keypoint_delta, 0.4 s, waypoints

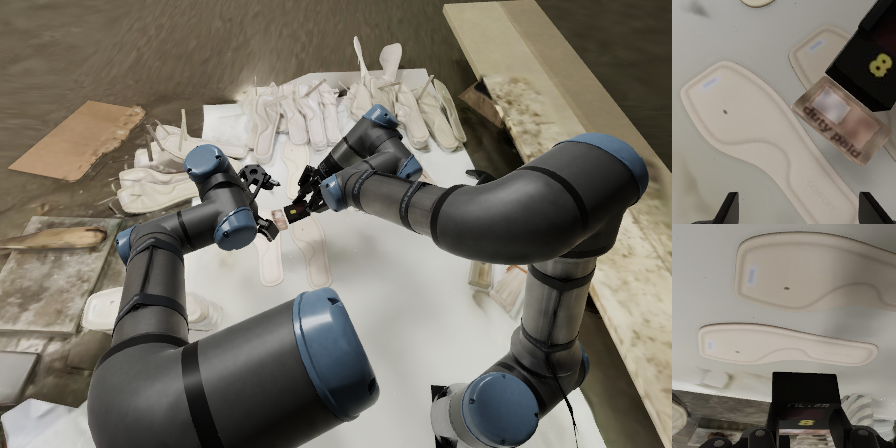R -84 793 564, -64 71 -30, 42 0 -91, 37. L -189 813 498, 14 98 12, 87 -6 -48, 81. Camera 929, 1 84 54, 100 -1 0

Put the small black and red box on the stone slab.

R499500500508499483492499518 L520447537493495475583484537
